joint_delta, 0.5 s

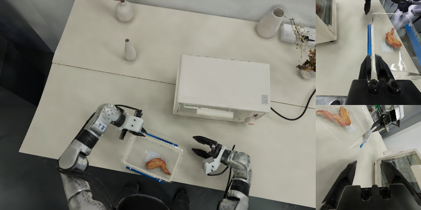R joints -41 -43 12 49 9 -73 69, 292 -123 64, 24 91 -35, 58 16 80, 55. L joints -64 51 -45 25 -28 3 -80, 290 72 61, -17 -75 -64, -98 18 4, 7. Camera 157 -8 928, 28 6 -96, 20 -98 0

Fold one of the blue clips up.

R459525518482412468498499 L476513447506460483519493
